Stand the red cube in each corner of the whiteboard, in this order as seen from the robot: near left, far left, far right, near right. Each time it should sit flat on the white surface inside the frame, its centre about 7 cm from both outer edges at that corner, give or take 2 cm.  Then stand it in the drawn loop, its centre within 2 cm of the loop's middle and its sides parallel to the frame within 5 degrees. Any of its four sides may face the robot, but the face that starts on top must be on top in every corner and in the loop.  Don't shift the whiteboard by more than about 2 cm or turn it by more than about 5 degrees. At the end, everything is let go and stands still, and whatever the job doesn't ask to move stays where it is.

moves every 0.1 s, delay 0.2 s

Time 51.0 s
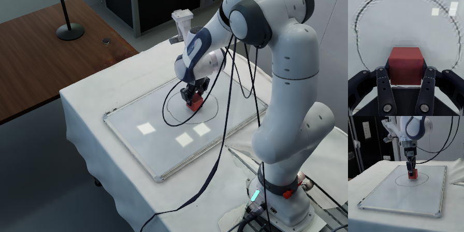C549 R519776508499600497578503563051e556625440

R494506509503500499490
R494503510503500499490
R494501510503501499490
R494501510503501499490
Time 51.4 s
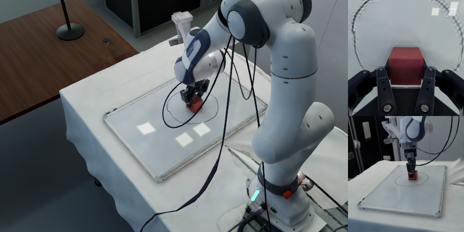C549 R519778508499600497578503563051e556626441

R494501509503501499490
R495502508503500499490
R496502505502500499537
R498501502501500499537
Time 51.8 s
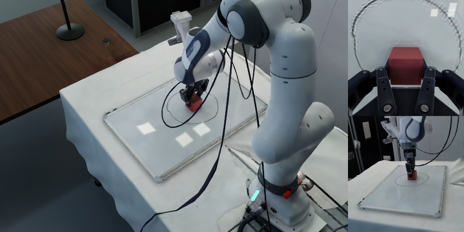C549 R518778510499600498578502562051e555627441

R500500501501500499537
R501500500500500500530
R502500500500500500517
R503500500500500500505
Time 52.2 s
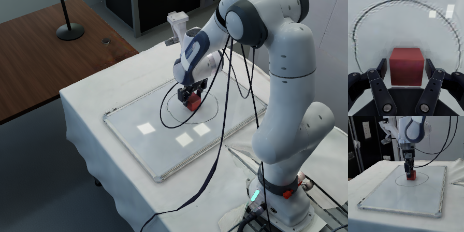C549 R517778511500600500578500562077e555627442

R503500500
R502500500
hold
hold
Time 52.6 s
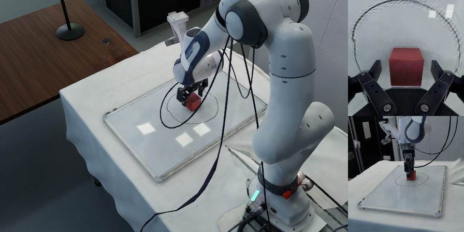C549 R517778511500600500578500562088e555627442

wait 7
R500491499
R500482499
R501463499
R501444499
R502428497
R503418496
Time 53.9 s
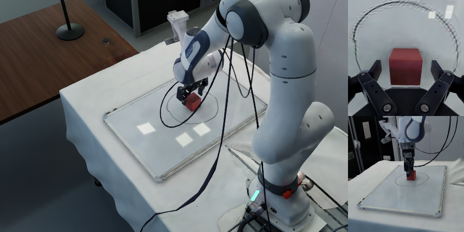C549 R517776511500600500578500562088e556626440

R503424495
R504434494
R505456494
R505475494
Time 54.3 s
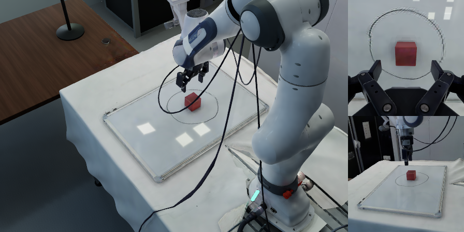C549 R516757512499600501578500562088e562620430

R505489495
R505495495
R505496496
R505495496
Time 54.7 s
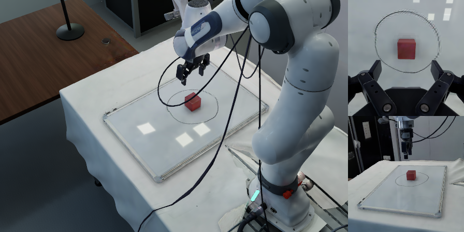C549 R516749512498600501578501562088e565617425

R504495497
R503494499
R501494500
R500494501
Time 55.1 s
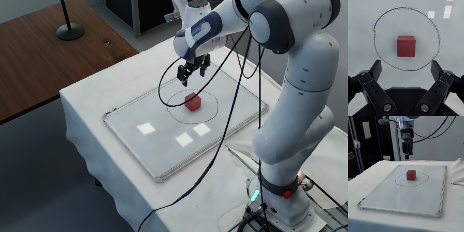C549 R517750511500600500578500563088e565617425

R499496501
R499498500
hold
hold
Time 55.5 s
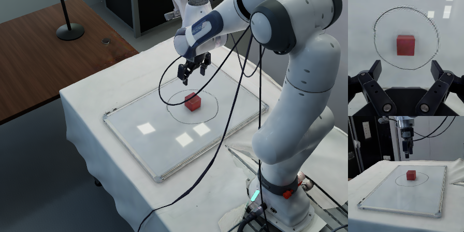C549 R517748511500600500578500563088e566617424

hold
hold
hold
hold
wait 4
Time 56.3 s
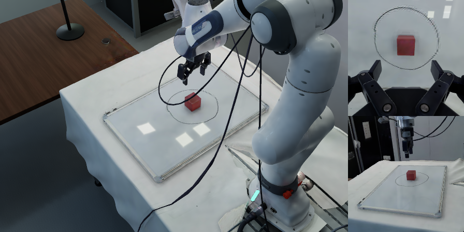C549 R517748511500600500578500562088e566617424

hold
hold
hold
hold
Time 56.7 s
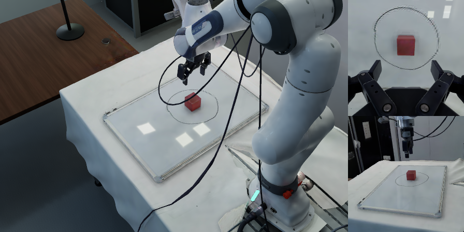C549 R517748511500600500578500562088e566617424

hold
hold
hold
hold
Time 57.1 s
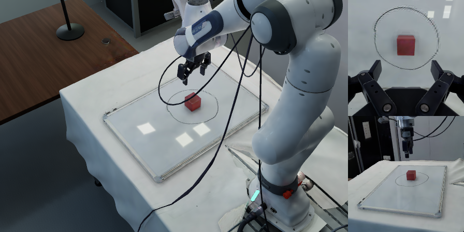C549 R517748511500600500578500562088e566617424

hold
hold
hold
hold
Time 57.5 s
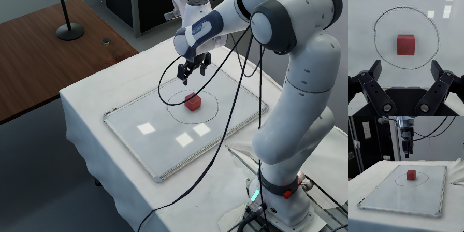C549 R517748510500600500578500562088e566617424

done
